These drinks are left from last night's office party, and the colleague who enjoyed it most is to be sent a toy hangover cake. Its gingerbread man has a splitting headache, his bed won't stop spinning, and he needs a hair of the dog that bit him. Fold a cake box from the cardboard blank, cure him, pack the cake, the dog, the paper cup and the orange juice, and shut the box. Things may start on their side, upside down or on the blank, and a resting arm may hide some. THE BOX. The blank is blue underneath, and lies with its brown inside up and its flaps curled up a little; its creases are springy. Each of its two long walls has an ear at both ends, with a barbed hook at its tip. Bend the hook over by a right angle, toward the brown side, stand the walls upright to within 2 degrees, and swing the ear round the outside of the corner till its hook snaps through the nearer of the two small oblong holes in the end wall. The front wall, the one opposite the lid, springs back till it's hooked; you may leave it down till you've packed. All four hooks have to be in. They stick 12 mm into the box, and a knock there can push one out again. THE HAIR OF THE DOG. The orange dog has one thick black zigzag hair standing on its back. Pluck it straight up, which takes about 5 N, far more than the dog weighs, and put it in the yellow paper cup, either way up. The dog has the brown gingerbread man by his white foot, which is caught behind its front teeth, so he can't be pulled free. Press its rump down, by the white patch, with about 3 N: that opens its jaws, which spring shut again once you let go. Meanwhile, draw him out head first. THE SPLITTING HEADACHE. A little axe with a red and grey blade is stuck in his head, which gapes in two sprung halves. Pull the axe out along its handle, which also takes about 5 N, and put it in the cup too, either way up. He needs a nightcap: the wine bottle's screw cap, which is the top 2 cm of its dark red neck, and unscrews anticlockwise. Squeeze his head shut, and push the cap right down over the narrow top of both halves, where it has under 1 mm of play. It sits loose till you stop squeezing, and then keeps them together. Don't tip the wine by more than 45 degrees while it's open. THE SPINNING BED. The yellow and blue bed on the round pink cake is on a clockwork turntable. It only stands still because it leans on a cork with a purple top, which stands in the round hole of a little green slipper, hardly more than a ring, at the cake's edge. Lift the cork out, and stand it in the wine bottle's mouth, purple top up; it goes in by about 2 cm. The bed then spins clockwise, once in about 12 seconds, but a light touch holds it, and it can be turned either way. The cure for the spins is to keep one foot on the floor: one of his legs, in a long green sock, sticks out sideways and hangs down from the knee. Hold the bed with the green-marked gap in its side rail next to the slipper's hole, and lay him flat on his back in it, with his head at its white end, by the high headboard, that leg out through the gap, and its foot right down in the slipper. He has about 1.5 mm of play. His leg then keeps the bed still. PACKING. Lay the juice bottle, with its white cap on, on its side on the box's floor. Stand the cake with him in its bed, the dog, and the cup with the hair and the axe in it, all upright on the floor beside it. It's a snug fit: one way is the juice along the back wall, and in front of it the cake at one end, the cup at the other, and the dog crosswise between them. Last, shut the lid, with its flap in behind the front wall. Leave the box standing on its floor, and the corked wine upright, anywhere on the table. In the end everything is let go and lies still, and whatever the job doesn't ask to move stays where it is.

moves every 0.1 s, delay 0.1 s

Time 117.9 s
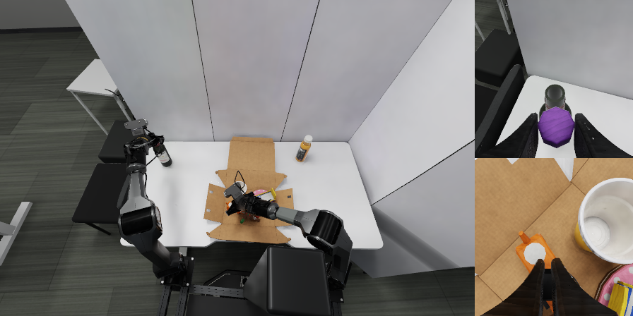C557 R489731342466586539577501564004 L396679398479565573596500528027

R496490503502500503496
R496489503502499503496
R496489503502499503496
R496490503502499503496
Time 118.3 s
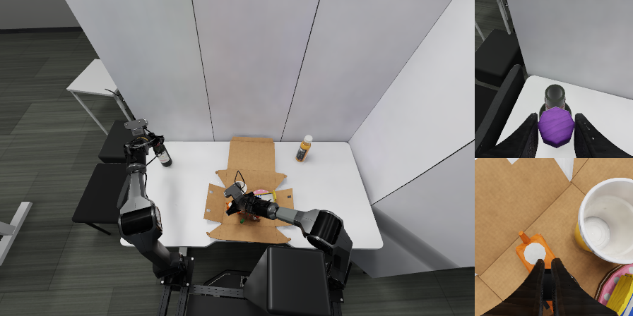C557 R489731342466586539577501564004 L396679398479565573596500528027

R497490503502500503496
R496489503502500503496
R496489503502500503496
R496490503502499503496
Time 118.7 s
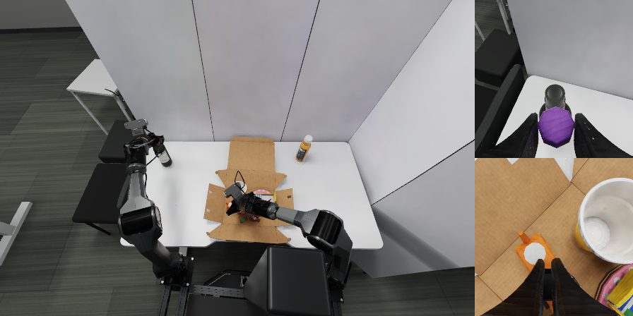C557 R489731342466586539577501564004 L396679398479565573596500528027

R496490503502499503496
R496489503502499503496
R497489503502500503496
R497490503502500503496
R497490503502500503496
R497490503502499502496
R497490503502499502496
R497490503502499503496
R496490503502500503496
R495489504501504502496 L497501510
R493488506500508501496 L495501519
R494492506500509500496 L492502526
R496498505500508499496 L491506528
R497503502501505499496 L491507529
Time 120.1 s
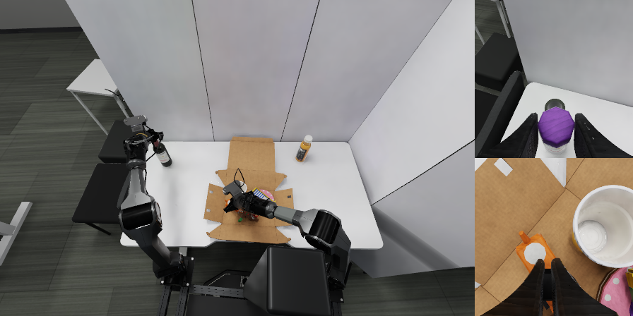C557 R488730344469586540582502558004 L394678403479564574596500528027

R498504502 L492507529
R498501501 L494506520
R498498502 L497505511
R498497501 L500504504
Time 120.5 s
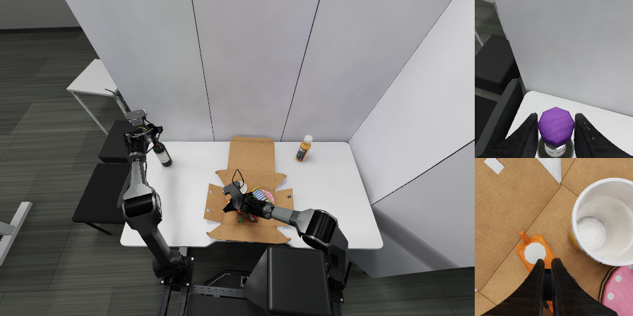C557 R488732344472587542584501554004 L392680411479564574596500527027

R498497501 L500503503
R498497501 L500503502
R498497501 L500508502
R498497501 L500513503
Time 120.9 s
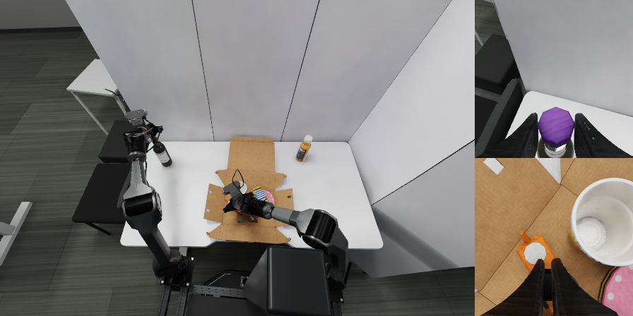C557 R488732344472587542584501554004 L392680411479564574596500527027

R497497501 L500517503
R498498501 L500518503
R498498500 L500517503
R497497500 L500515504
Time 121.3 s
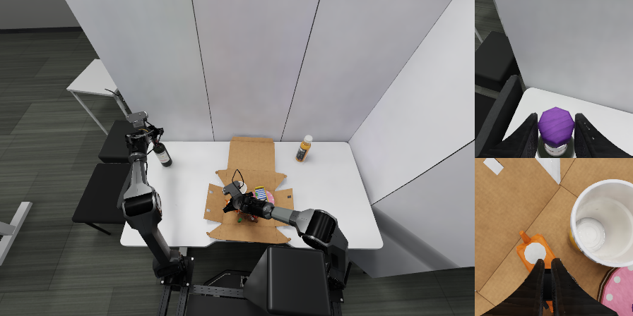C557 R488731344472586542584501554004 L392684411479565573596499528027

R497497500 L500512504
R498498500 L500513503
R498498500 L501516502
R498498500 L501518502
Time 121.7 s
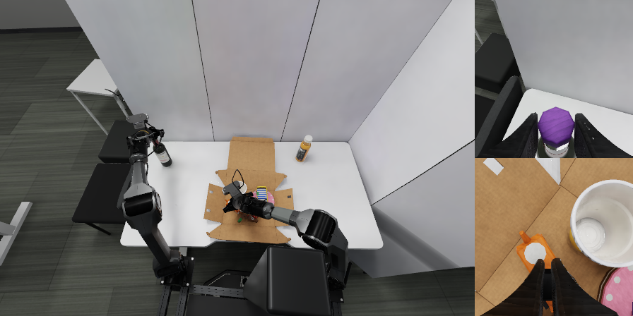C557 R488731344472586542584501554004 L391685411479564574596500528027

R498498500 L501515501
R498498500 L501511502
R498498500 L501509502
R499498500 L501508502
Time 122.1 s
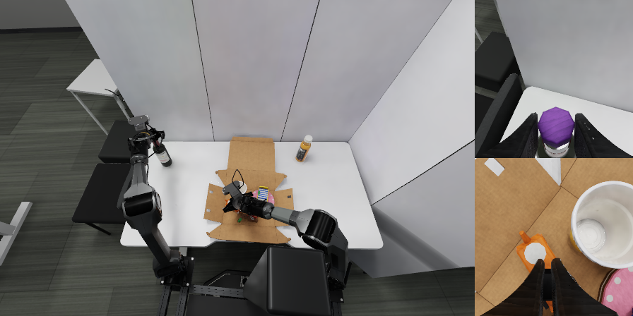C557 R488731344472586542584501555004 L391688411479564574596500528027

R499498500 L501508502
L502507502
L501507502
L500505501
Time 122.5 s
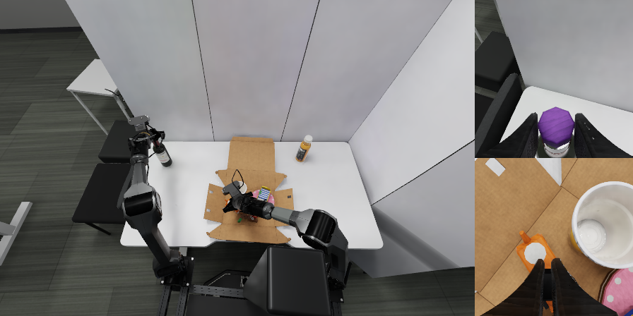C557 R488731344472586542584501555004 L391688411479564574596500528027

L500504501
L500503501
L500503501
L500503501
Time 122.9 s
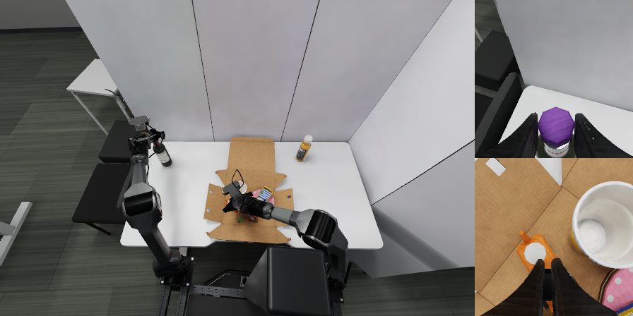C557 R488731344472586542584501555004 L391689411479564574596500528027

L500503501
L500503500
L500503500
L500503500
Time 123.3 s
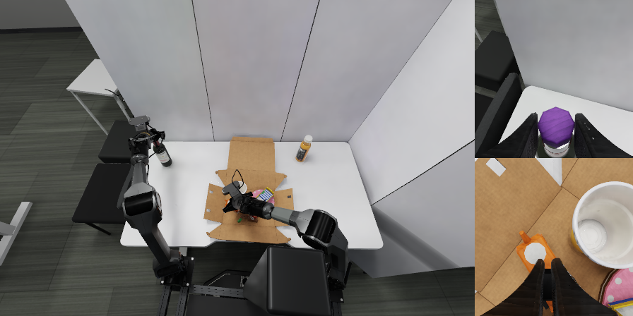C557 R488731344472586542584501555004 L391689411479564574596500528027

L500503500
L500503500
L500503500
L500503500
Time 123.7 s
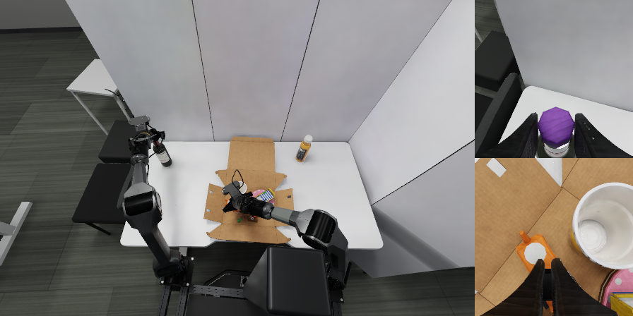C557 R488731344471586542584501555004 L391689411479564574596500528027

L500503500
L500503500
L500502500
L500503500
